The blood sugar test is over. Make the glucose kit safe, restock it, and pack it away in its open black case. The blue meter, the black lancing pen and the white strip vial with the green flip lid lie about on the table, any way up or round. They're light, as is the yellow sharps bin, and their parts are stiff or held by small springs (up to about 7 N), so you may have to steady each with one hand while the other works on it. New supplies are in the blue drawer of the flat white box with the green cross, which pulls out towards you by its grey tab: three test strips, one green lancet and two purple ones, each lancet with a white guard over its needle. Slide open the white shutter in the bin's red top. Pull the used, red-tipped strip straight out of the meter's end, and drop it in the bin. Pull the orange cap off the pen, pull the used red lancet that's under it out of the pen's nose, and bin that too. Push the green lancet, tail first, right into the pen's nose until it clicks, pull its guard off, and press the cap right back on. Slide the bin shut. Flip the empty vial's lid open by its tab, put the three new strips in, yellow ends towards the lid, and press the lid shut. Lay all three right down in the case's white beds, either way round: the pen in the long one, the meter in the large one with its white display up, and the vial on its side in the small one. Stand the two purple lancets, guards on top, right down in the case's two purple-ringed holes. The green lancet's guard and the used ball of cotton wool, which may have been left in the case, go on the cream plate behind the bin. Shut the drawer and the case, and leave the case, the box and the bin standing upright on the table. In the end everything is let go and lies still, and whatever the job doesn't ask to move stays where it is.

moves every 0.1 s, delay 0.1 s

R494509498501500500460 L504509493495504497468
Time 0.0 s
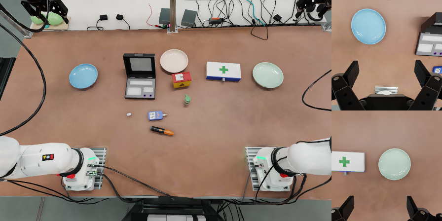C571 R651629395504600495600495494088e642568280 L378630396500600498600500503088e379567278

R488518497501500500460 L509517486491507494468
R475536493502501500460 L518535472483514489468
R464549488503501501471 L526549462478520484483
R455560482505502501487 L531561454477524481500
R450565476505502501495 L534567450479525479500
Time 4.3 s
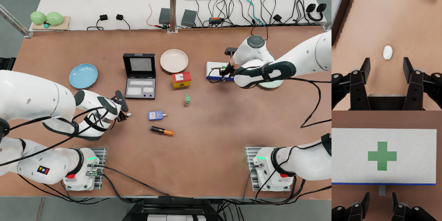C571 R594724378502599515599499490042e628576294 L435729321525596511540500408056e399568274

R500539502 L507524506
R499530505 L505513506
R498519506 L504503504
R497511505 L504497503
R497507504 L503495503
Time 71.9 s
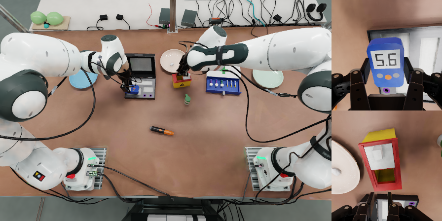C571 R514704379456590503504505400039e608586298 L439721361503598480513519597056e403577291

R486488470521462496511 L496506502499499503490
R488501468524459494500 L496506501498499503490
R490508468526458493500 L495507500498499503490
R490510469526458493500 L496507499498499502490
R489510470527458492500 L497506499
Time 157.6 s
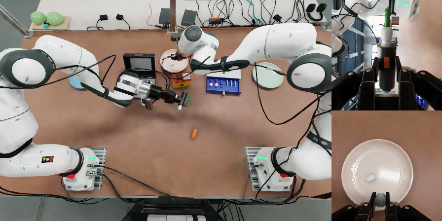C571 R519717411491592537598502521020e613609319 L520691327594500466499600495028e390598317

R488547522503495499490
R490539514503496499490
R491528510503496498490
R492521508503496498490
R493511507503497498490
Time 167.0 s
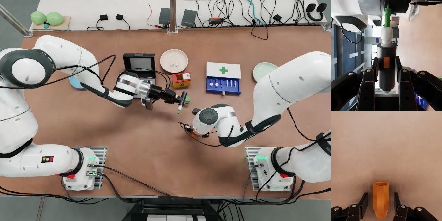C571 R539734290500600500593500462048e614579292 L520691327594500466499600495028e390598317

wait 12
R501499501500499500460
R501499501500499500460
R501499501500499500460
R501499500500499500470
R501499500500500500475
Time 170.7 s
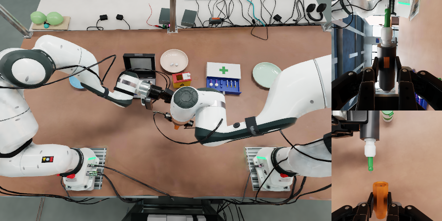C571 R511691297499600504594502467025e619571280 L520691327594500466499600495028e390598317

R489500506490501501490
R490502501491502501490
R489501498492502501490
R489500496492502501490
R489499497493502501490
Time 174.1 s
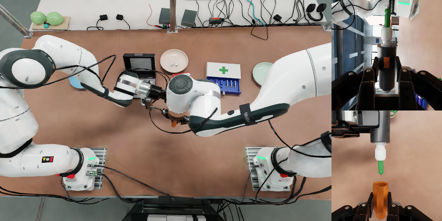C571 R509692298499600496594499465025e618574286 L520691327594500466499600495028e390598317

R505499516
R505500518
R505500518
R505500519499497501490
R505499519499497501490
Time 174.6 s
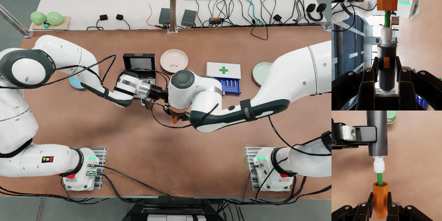C571 R511692304499600496593499463025e619574286 L520691327594500466499600495028e390597317

R504499518499497501490
R503499516499497501490
R501499510499496501490
R499499506499496501490
R499499505499497501490
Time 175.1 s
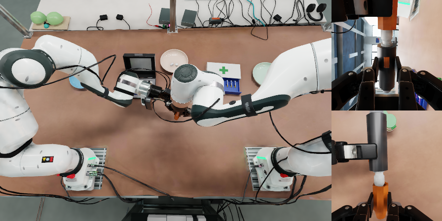C571 R513692308499600496593500463025e620574287 L520691327594500466499600495028e390597317

R499499505499497501490
R499499505
R499499505
R499499504
R499499502
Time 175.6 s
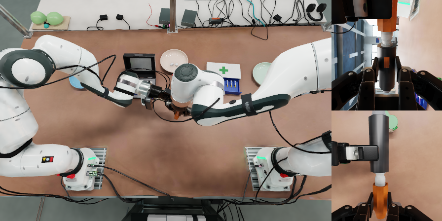C571 R513692309498600496594500465025e621574287 L520691327594500466499600495028e390597317

hold
R498500498
R498500498
R498500498
R498500498
R498500498
R498500498
R498500498
R498500499
R498500499
hold
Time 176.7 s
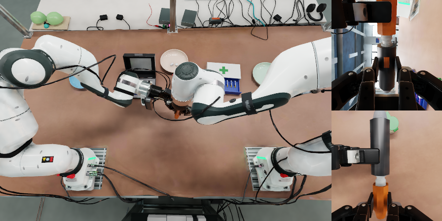C571 R513692309498600495594500466025e621574288 L520691327594500466499600495028e390597317

hold
hold
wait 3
R501500504
R503500509
R505500514501500499490 L499499497500502500490
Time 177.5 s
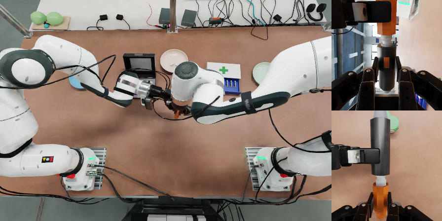C571 R513692309498600495594500466025e621574288 L520691327594500466499600495028e390597317

R507501519502500499490 L497499493500503500490
R508501523504500499490 L495499486499506500490
R510501527506501498490 L492499480499508500490
R511501529507501498490 L491499474499510500490
R511502528508500498490 L490499474500509500490
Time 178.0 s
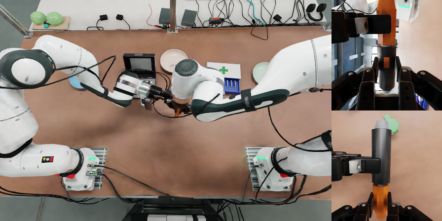C571 R514692312499600494594499465025e621575289 L519691325593499464499600495028e390597317

R510501526508500498490 L491499475500509500490
R511502527508500498490 L491499476500508500490
R511502528508500498490 L492499477500508500490
R512502528508500498490 L492499478500507500490
R510502523506500498490 L496500487500504500490
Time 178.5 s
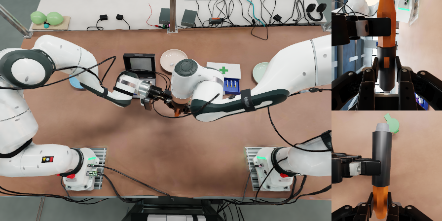C571 R513692311499600494594499466025e621575289 L519691325593499463499600495028e390597317

R508502517504500499490 L499501496500501501490
R506501513503500500490 L502501503500498501490
R505501508501500500490 L504501510500496501490
R505501508 L504501510500496501490
R504501506 L504501508500496501490
R503501505 L503501507
R503501504 L503501505
R503501503 L503501505
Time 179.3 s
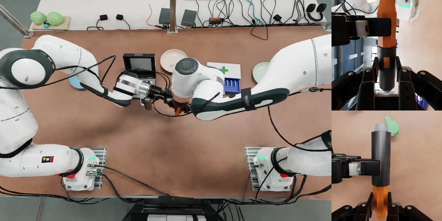C571 R514692312498600494594499466025e621575289 L519691326594499465499600494028e390597317

R503501503 L503501505
R503501502 L503501504
R502501501 L502501503
L501501502
hold
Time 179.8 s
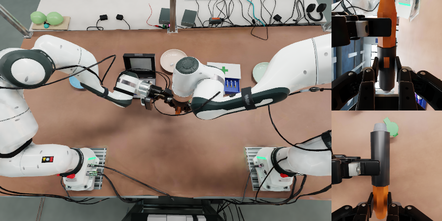C571 R514692313499600494594499466025e621575289 L520691327594500466498600494028e390597317

hold
hold
hold
R500500500501500500521
R500500500501500501521
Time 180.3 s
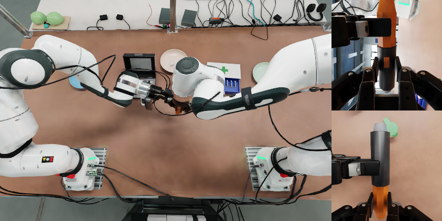C571 R514692313499600494594499466029e621575289 L520691327594500466498600495028e390597317

R500500500501500501521
R501501501501500500513
R504502503 L500498499
R505502504 L500497499
R504501504 L500497499
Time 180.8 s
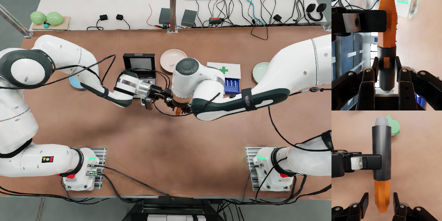C571 R514692312498600494594500466046e621575289 L520692327594501467497600495028e390597317

R503501504 L500497499
R502500503 L500497499
R501500502 L500498498
L500498498
hold
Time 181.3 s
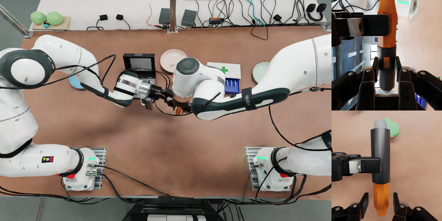C571 R514692313498600495594500466046e622575289 L520691327594500467498600495028e390597317

hold
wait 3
R500489499
R500479499
R487476504504497500500 L493503505505501503490
R473475508507493501500 L487506510510501506490
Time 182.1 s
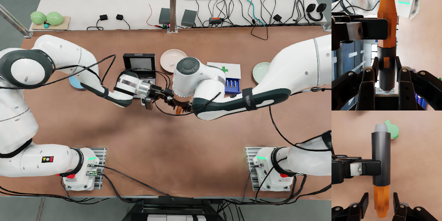C571 R513689315498600499594501467046e619575288 L519691327594501467498600496028e390595316

R454495514512488501500 L475511520520502512490
R440516520515484501500 L465515529529503517490
R430537521515483500500 L456517536536506522490
R423552519512482500500 L450517539540508525490
R420561521511483499500 L447518539542511526490
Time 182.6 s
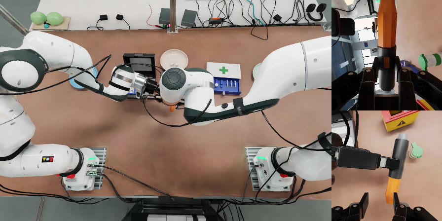C571 R497689322496597523599507487046e610580289 L509697338590526466482595526028e390589311

R420564523511483498500 L447519537542513527490
R425562524512485497500 L448520536540516527490
R430558523512486496500 L449520536539518527490
R442551520510489495500 L449519538536520527490
R451545517509491494500 L450519540534521528490
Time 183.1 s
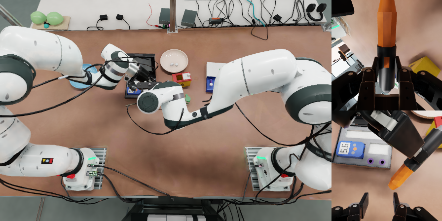C571 R470706331491590542599506510046e589599294 L487706354564572474467557576028e393580300

R464538514506493494500 L451517542531522528490
R473533511504494495500 L453515545530523528490
R484528507501496496500 L455513547527525528490
R493524505499497496500 L456513548525526529490
R498522503499498496500 L460512546521526528490
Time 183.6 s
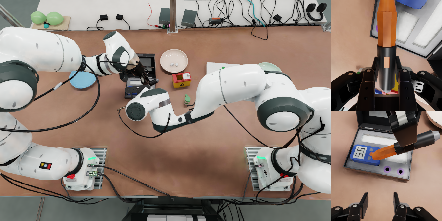C571 R462710334490587548599503516046e581609293 L466713368525596488485516597028e398579297

R500521502498499496500 L465513545518525526490
R501522500498499496500 L477522535512519520490
R501523499498499496500 L486532527508513515490
R500522498498499497500 L495535519504507508490
R499517497 L501533515503504504490
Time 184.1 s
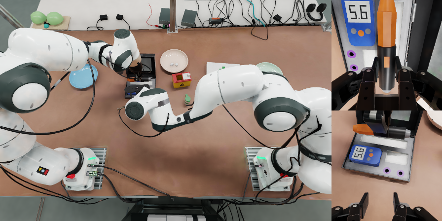C571 R462713335492588547599501516046e580611293 L456719376502600497503503600028e402581298

R499509498 L505522514503502502490
L506512514504501501490
R500496500 L507504513504501501490
R501495500 L507500513504501501490
R501496499 L507499512504501501490
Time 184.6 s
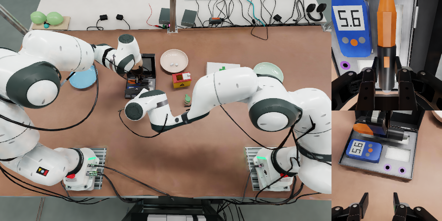C571 R461716335492588546599500516046e579614294 L456725377501600497504503600028e404585301

R502497498 L506500511503500500490
R503498499 L506501509
R503498499 L504503506
R503499500 L502504504
R503499500 L501503502
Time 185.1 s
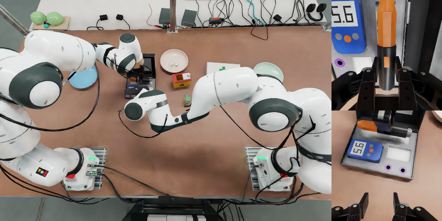C571 R461715334492588546599500517046e578614294 L457725379501600499505501600028e405585301

R503499500
R503499500
R503499500 L499498499
R503499499 L499498499
R503500499 L499498499
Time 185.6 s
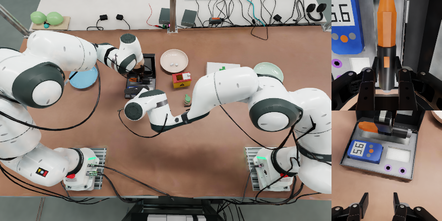C571 R462715335492588546599500517046e579613294 L457725380501600499504501600028e406586302

R502500499 L499498499
L499498499
L499498499
L499498499
L499498499
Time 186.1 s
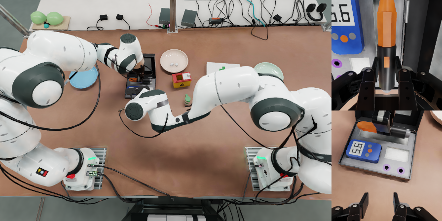C571 R462715335492588546599500517046e579613294 L457725380501600499504501600028e406586302

L499498499
L499498499
L499498499
L499498499
L499498499
L498501496500501499490
L498504493500501498490
L498508493
L498511493
L499511494
L500511496
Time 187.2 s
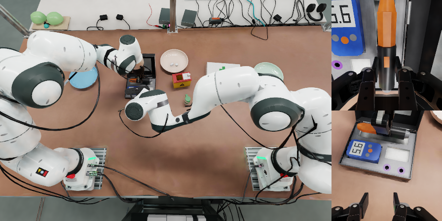C571 R462715335492588546599500517046e579613294 L457727379501600500504500600028e406586302

L500510497
L501509498
L501508499
L501508499
L501508499
L501508499
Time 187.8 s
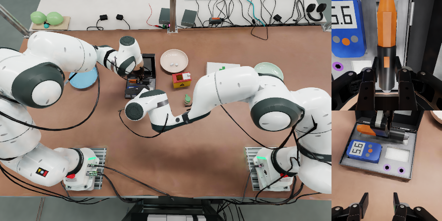C571 R462715335492588546599500517046e579613294 L457727378501600500504500600028e406586302

L501507499
L502506499
L502504499
L502501500
L502499500
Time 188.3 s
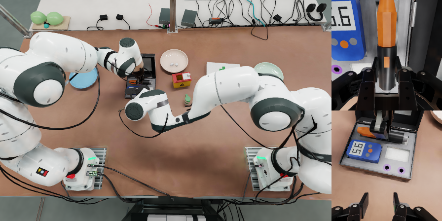C571 R462715335492588546599500517046e579613294 L456729378502600500505500600028e406587303

L502498500
L502498500
L501498500
L501498501
L500498501
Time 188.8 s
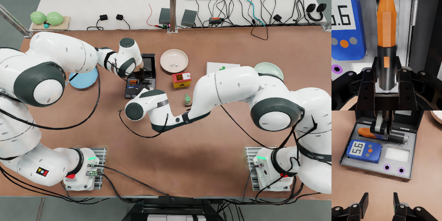C571 R462715335492588546599500517046e579613294 L457729378503600499505501600028e405587303

L500498501
hold
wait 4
R508497504504497497500 L499499499500500500514
R517493508509495495500 L499498499500500500514
R537485517516490490500 L499498499500500500514
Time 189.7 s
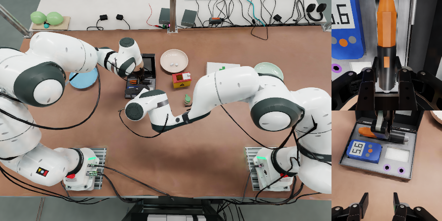C571 R463715335492587549598498519046e581610294 L457729378503600500505500600038e405587303

R556475524521488486500 L499499499500500500509
R574467533521488484500 L499499499
R587462538519489484500 L498500499
R593463544510492487500 L498488499
R595467546503495489500 L498475499
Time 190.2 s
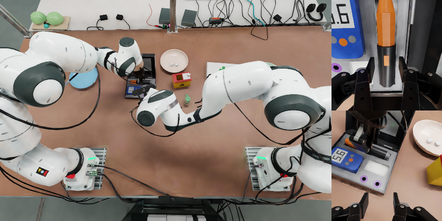C571 R485709347498577563594480528046e591599295 L457728379503600500505500600042e404585302

R593474549492498494500 L507456495496496493540
R591480548485501496500 L515441491493491487540
R587487546474506500500 L529442486488485477540
R582490544468509502500 L538451483485481471534
R570493540465512504500 L554469483486480466522
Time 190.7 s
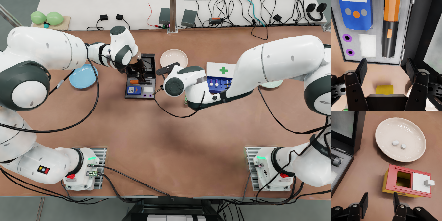C571 R514705366502589545595484528046e608587299 L467709377526596492493510599078e400581299

R559496536465512505500 L566484485488481464510
R542498527468511505500 L574503492498487469500
R527500520471510504500 L578518500507491475500
R510501511477507504500 L570529505514496484500
R500502506481504504500 L562534508517500490500
